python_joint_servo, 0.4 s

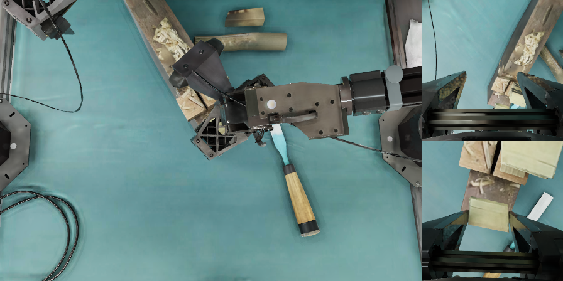R joints 2 11 5 -11 67 54, 11 -34 159, 17 15 -97, 69 -73 1, 48. L joints 18 0 -19 7 113 -121, 123 159 345, 8 10 -99, 78 -62 0, 62. Camera -148 1 797, 19 -1 -98, -2 -100 1
right.servo_j([0.039, 0.188, 0.083, -0.196, 1.167, 0.934])
right.gripper.move(0.048)
left.servo_j([0.317, 0.008, -0.340, 0.114, 1.970, -2.110])
left.gripper.move(0.062)

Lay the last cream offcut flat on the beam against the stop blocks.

right.servo_j([0.013, 0.210, 0.075, -0.213, 1.138, 0.960])
right.gripper.move(0.004)
